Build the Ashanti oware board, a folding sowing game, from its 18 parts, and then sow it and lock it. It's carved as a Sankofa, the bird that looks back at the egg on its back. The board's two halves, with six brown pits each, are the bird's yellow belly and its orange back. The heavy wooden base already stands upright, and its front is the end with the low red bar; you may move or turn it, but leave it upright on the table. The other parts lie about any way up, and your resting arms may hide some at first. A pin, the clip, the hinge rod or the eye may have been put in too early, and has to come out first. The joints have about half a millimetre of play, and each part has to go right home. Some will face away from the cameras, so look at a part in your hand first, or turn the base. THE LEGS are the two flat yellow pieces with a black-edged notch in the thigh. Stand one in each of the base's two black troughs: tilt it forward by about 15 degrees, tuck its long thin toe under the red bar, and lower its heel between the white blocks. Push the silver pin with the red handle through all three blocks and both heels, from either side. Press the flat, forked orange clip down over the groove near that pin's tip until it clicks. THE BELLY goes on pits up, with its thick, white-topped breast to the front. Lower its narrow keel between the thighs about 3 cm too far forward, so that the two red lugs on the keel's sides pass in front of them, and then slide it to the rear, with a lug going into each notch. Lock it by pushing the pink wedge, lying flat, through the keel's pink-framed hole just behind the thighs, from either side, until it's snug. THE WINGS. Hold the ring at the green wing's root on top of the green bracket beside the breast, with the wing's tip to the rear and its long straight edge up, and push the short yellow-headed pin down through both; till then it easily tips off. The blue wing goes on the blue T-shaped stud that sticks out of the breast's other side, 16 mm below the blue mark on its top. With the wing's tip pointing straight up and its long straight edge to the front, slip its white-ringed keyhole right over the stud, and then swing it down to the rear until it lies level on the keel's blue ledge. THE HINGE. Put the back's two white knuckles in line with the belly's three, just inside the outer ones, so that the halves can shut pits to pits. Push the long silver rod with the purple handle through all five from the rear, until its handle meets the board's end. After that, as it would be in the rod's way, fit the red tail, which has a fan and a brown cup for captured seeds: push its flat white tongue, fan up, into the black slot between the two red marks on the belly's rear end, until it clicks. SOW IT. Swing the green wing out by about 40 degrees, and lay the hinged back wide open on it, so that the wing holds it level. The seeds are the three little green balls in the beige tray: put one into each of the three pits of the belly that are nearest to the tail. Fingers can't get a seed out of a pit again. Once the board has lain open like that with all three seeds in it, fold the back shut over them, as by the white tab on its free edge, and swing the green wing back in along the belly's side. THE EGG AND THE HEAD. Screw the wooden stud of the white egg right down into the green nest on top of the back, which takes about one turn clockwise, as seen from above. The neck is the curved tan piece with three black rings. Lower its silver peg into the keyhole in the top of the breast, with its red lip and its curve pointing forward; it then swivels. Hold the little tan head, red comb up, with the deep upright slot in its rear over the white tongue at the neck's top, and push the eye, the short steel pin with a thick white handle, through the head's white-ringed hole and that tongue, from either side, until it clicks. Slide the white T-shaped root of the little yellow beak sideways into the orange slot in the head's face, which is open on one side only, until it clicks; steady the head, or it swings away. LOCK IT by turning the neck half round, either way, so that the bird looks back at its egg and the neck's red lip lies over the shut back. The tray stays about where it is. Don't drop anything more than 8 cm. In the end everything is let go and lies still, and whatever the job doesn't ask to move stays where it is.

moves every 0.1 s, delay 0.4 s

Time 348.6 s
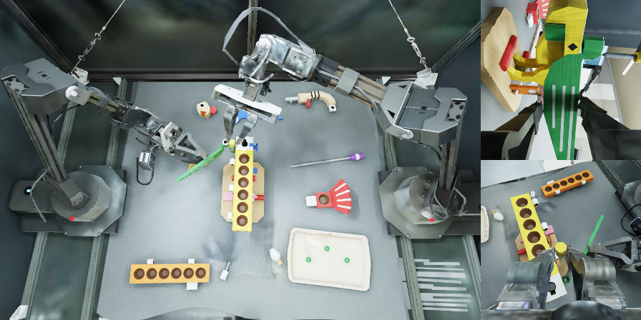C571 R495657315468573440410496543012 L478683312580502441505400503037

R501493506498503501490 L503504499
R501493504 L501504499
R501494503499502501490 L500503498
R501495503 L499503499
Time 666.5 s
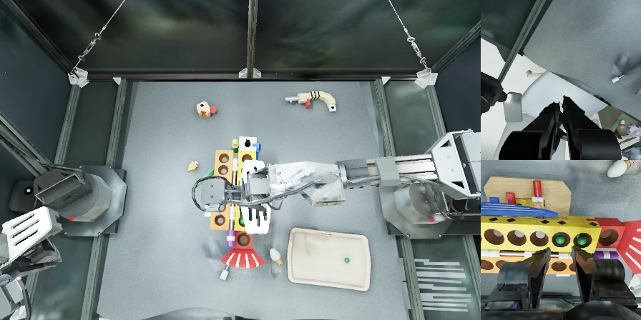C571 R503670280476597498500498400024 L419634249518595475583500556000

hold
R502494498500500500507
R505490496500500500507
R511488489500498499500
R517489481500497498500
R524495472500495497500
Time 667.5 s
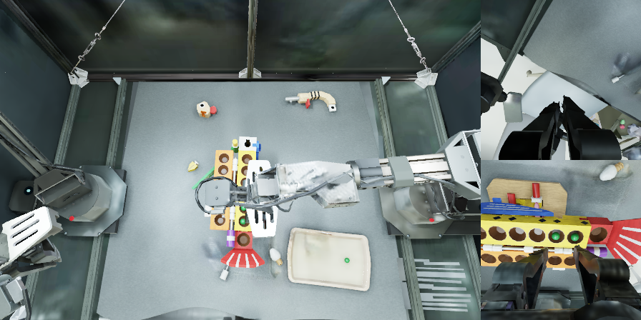C571 R507664275476597497503498400030 L419634249518595475583500556000

R531513476501495495500
R532516475501494495500
R534518476501493495500
R527516483501495495500
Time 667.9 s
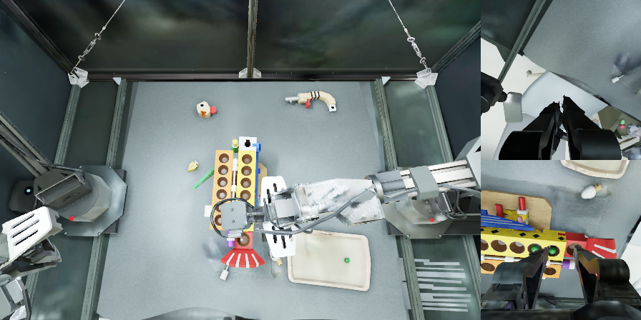C571 R516664267479598496509498400030 L419634249518595475583500556000

R527516485501496496500
R526517486501496496500
R522516488501496496500
R520515490501497496500
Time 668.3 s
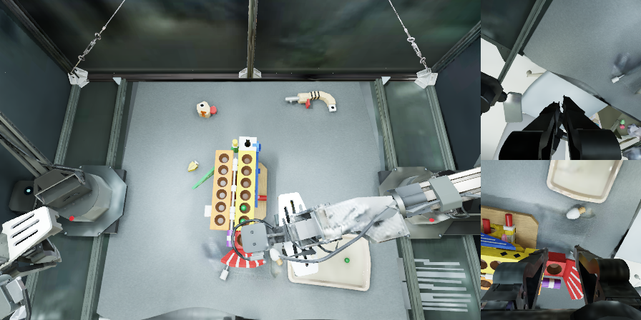C571 R526667259483598495516498401030 L419634249518595475583500556000

R519515492501497496500
R518515493501498497500
R514513494501498497500
R512512495501498497500
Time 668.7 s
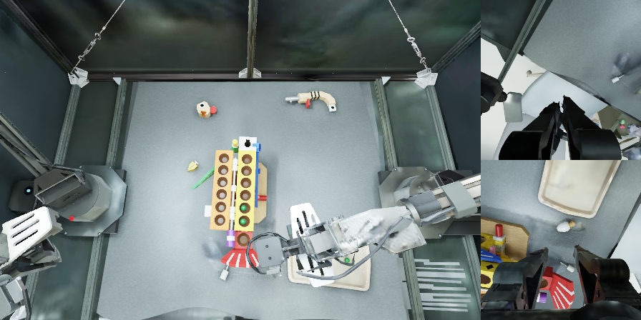C571 R532670255485599495520498402030 L419634249518595475583500556000

R512512496501498497500
R512512495501498497500
R511512496501498497500
R511512496501499497500
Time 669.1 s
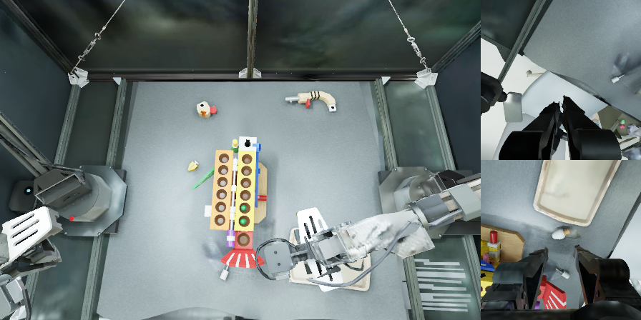C571 R536671254486599495522498402030 L419634249518595475583500556000

R512512496501499497500
R510511496501499497500
R507510497501499497500
R506510499502499497500
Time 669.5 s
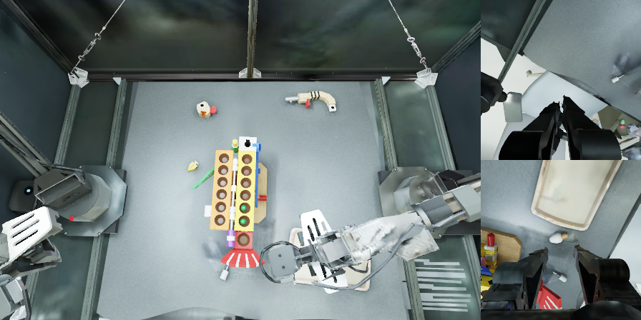C571 R538672253487599495523498403030 L419634249518595475583500556000

R505509499
R505510499501499497500
R506509499501500497500
R504508499
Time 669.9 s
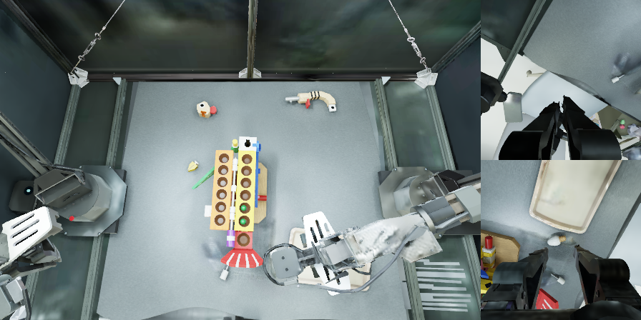C571 R539673252487599495524498403030 L419634249518595475583500556000

R502507499
R502505500
R501503500
hold
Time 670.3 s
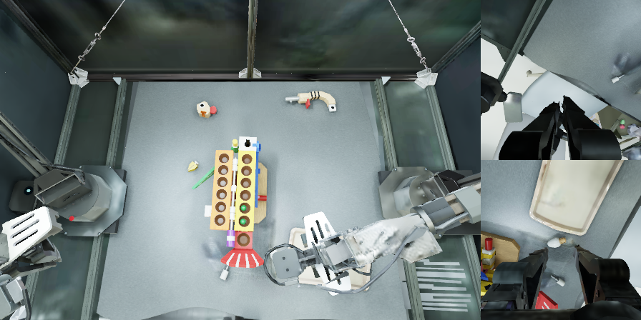C571 R540674252488599495524498403030 L419634249518595475583500556000

hold
hold
hold
R504503498500499500500
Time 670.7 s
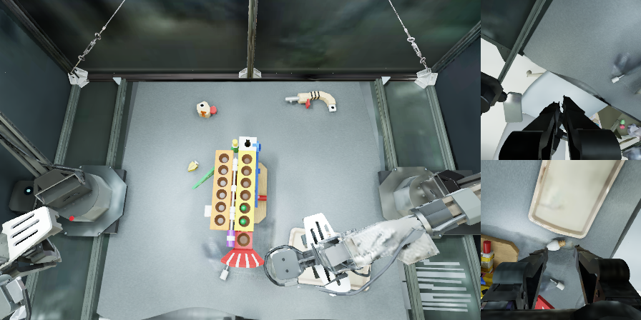C571 R540675252490599496524498403030 L419634249518595475583500556000

R509504496
R517507493500497499500
R522508493500496499500
R529512492501494498500
R533514492501494498500
R526511494501495499500
R525513496501495499500
